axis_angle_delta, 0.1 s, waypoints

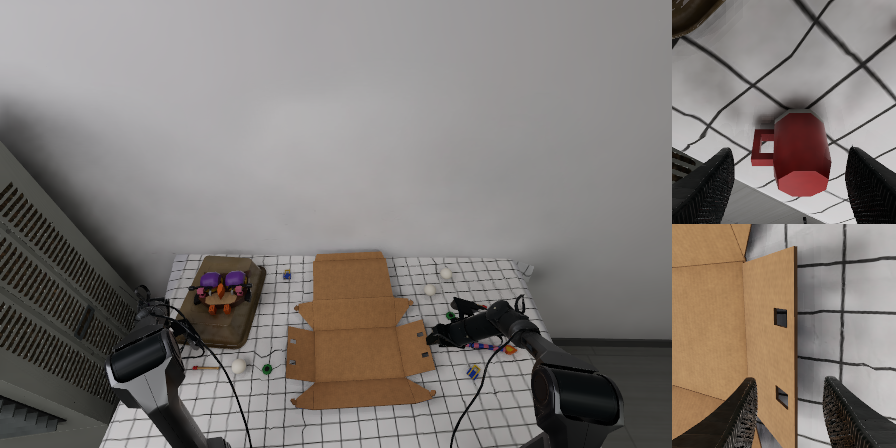R 300 -229 81, 12 47 -87, 6 -88 -47, 36. L 238 535 42, -25 23 -94, -69 -73 1, 62. Camera -67 48 936, 69 1 -73, 1 -100 0

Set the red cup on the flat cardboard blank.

right position: 0.1 0.0 -0.1; rotation: 0.98 0.19 0.03 0.7; gripper: 3.6
left position: -0.3 0.3 -1.2; rotation: 0.23 -0.69 0.69 0.8; gripper: 6.1
